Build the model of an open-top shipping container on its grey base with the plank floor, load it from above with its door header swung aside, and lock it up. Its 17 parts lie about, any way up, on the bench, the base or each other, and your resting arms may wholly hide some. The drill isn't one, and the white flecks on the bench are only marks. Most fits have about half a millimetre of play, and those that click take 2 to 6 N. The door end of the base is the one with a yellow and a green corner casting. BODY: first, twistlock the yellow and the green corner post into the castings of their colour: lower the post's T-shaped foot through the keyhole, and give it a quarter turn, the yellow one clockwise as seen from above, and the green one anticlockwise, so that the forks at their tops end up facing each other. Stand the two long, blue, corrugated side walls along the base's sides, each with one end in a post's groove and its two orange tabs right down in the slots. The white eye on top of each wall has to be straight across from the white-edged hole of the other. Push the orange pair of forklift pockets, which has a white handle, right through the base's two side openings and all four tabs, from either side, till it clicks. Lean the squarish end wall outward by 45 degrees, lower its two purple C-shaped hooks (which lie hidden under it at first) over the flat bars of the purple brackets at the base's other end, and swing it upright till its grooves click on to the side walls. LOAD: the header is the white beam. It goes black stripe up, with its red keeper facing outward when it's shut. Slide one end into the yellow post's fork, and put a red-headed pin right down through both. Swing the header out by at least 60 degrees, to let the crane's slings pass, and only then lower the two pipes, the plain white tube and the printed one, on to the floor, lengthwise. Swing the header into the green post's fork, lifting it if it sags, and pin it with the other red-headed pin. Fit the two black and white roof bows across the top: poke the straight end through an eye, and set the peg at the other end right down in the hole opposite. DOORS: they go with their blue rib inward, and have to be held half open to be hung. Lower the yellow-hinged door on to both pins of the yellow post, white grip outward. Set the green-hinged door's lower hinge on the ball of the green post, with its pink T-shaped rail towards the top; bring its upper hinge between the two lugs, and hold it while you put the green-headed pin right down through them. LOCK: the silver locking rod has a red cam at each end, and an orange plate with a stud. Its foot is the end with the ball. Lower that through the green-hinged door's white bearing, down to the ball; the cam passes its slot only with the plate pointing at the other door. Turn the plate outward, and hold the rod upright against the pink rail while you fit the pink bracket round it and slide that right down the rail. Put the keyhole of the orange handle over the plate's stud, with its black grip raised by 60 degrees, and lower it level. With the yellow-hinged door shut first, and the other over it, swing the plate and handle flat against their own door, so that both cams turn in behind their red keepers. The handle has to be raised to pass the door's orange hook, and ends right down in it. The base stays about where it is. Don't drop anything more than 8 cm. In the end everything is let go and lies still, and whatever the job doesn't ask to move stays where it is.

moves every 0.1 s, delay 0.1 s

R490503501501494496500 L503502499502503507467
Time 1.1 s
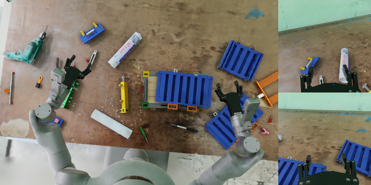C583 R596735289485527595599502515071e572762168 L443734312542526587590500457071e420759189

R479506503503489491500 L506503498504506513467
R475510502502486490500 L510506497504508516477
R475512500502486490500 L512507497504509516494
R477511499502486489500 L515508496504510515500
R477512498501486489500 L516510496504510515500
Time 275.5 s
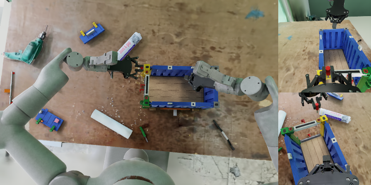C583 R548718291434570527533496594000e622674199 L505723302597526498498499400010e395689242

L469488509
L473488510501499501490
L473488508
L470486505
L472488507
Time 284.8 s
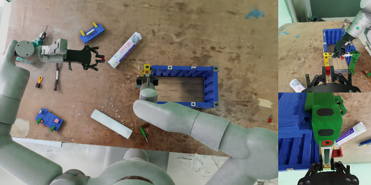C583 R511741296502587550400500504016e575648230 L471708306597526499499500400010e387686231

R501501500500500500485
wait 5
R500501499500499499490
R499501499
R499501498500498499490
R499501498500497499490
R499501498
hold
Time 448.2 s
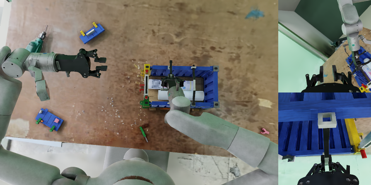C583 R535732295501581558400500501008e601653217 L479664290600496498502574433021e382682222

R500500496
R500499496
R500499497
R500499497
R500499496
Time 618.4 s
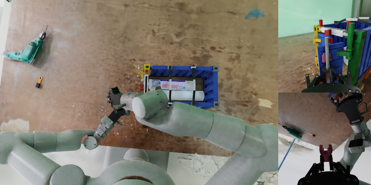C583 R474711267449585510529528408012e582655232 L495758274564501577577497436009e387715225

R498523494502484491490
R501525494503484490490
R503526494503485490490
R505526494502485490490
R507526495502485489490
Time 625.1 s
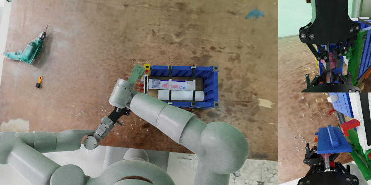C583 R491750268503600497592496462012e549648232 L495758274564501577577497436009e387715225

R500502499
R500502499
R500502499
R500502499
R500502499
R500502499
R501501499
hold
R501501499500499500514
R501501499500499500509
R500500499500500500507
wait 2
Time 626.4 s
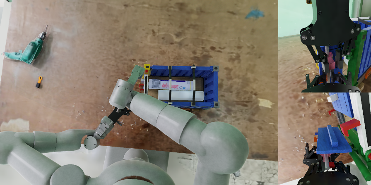C583 R491750267504600497593496462020e550647232 L495758274564501577577497436009e387715225

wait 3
R500497500
R500494500
R499489500
R499486500
R499482502
R499479502
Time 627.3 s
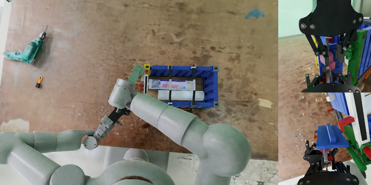C583 R491745267504600497593495462020e551646231 L495758274564501577577497436009e387715225

R494477501497503506500
R489476500493507512500
R489477500491509515500
R489478498491508515500
R490478497490507515500
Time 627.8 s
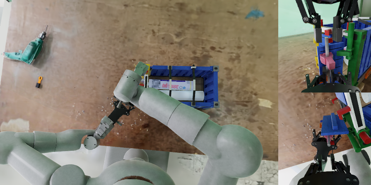C583 R486734266485598486588507453020e559646231 L495758274564501577577497436009e387715225

R489478497490506515500
R490478497490506515500
R490478496490506515500
R490478496490506515500
R490477496489505516500
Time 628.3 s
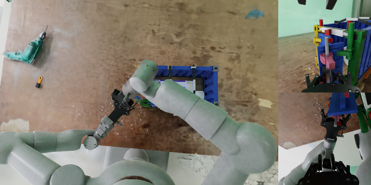C583 R480722263458586472579519441020e570650233 L495758274564501577577497436009e387715225

R490477496489505516500
R491478496489505515500e515508500
R491478495489504515500e513507500
R493479495490504514500
R494478495489504515500
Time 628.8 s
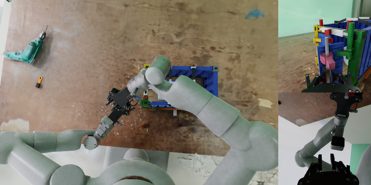C583 R475710261434565461567527431020e578655234 L495758274564501577577497436009e387715225

R493477495489503515500
R494478496488503515500
R494477495488503515500
R495477496488503515500
R496476497488502515500
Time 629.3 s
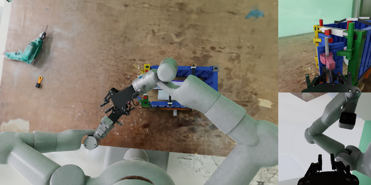C583 R471697258418536455556528422020e585663235 L495758274564501577577497436009e387715225

R497477498488503514500
R498477498488503514500
R499477499488503515500
R499477500487503515500
R501477501487502514500
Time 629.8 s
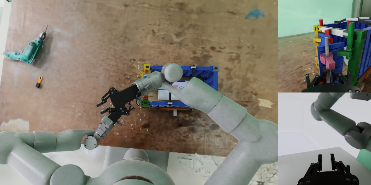C583 R470684257411503455544523413020e590671236 L495758274564501577577497436009e387715225

R502477502487502514500
R503477504487503513500
R504478505487503513500
R506478506487503514500
R507479507487503513500
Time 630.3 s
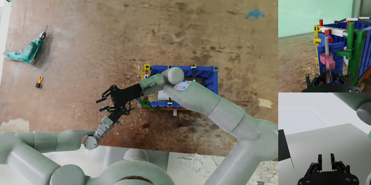C583 R472672259412472462536512407020e593680236 L495758274564501577577497436009e387715225

R508480509486503513500
R509480511486503513500e506522499
R506490506492502507500
R503498502497501502500
hold
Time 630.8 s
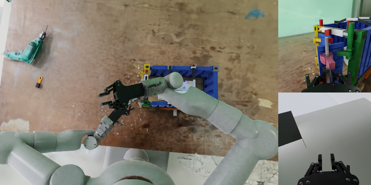C583 R475664263416453472531501405020e596687236 L495758274564501577577497436009e387715225

hold
hold
R505492506494501505500
R510484511489503511500
R513483515486503513500
R515485516486503512500
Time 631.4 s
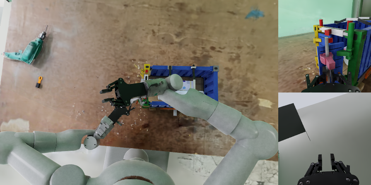C583 R478659267422440482529492405020e597691235 L495758274564501577577497436009e387715225

R516486517486504511500
R517487518485503512500
R519489519485503512500
R520491520485503511500
R522493521485503511500
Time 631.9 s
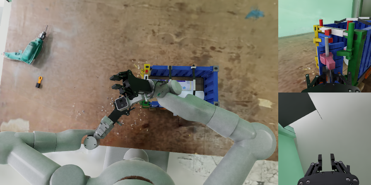C583 R488651278437422507527470408020e599699233 L495758274564501577577497436009e387715225

R523494522485504511500
R524497523485504510500
R524498523485503510500
R526501524485503511500
R527503523485503511500
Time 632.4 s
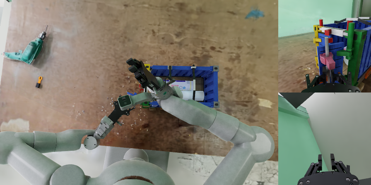C583 R499649289452418530528453416020e601704230 L495758274564501577577497436009e387715225

R528506524484503510500
R528507524484503510500
R517505514491502506500
R517506513491501505500
R524509518487502508500
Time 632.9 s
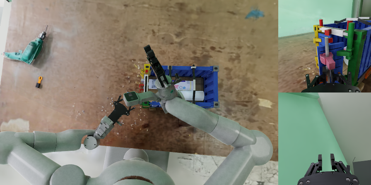C583 R512652300467422553534438429020e604710226 L495758274564501577577497436009e387715225

R520507513491502506500e504511492
R519510513491501506500
R525514518488502508500
R520511513490502506500
R520512512490501505500
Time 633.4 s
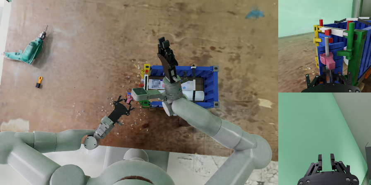C583 R521657307476429566539431439020e606714223 L495758274564501577577497436009e387715225

R525515515488501507500
R522514512490502506500
R521515511490502506500
R525518513488501507500
R523516511491501506500
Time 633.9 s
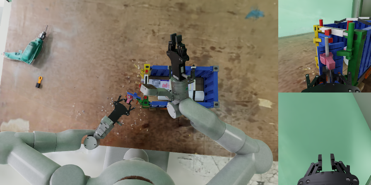C583 R533664314485441580546425453020e609716218 L495758274564501577577497436009e387715225

R523517509491501506500
R525521510488501508500
R523519508490501506500
R523520506490501506500
R526523507489501507500
